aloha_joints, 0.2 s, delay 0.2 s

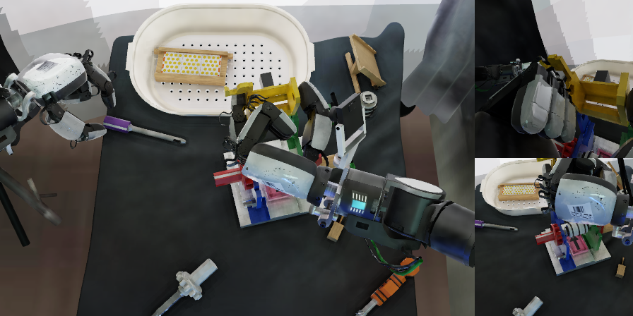R joints -28 -66 58 -45 30 -131, 492 12 207, 96 18 -23, 18 -98 -3, 67, tips 10 119 82, 14 26 89, 20 76 14, 36 76 4, 53 77 -6. L joints 56 -70 112 31 -48 -19, 522 287 37, -13 -90 -41, 99 -16 4, 32, tips 43 -99 62, 39 -41 65, 22 -65 6, 36 -66 -10, 51 -64 -22. Camera 148 15 843, 36 5 -93, 8 -100 -2
[0.985, -1.224, 1.957, 0.539, -0.845, -0.326, 0.34, 0.043, -0.099, 0.062, 0.039, -0.041, 0.065, 0.022, -0.065, 0.006, 0.036, -0.066, -0.010, 0.051, -0.064, -0.022, -0.483, -1.146, 1.009, -0.779, 0.531, -2.282, 0.72, 0.010, 0.119, 0.082, 0.014, 0.026, 0.089, 0.020, 0.076, 0.014, 0.036, 0.076, 0.004, 0.053, 0.077, -0.006]

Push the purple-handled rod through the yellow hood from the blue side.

[1.006, -1.259, 1.966, 0.496, -0.851, -0.293, 0.38, 0.043, -0.099, 0.062, 0.038, -0.042, 0.064, 0.022, -0.065, 0.006, 0.036, -0.066, -0.010, 0.051, -0.064, -0.022, -0.483, -1.146, 1.009, -0.779, 0.531, -2.282, 0.24, 0.010, 0.119, 0.082, 0.014, 0.026, 0.089, 0.020, 0.076, 0.014, 0.036, 0.076, 0.004, 0.053, 0.077, -0.006]
